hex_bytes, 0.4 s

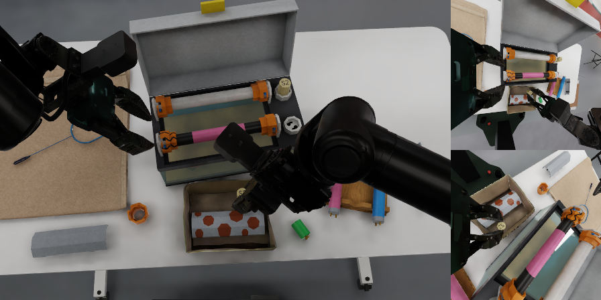R 32 767 242, -28 94 20, 60 1 80, 24. L -148 643 326, 49 87 3, 18 -7 -98, 54. Camera 824, -1 91 41, 100 1 0

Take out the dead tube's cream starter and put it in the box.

7D17FD8857FA7FD7FAD278008008008008008006EB
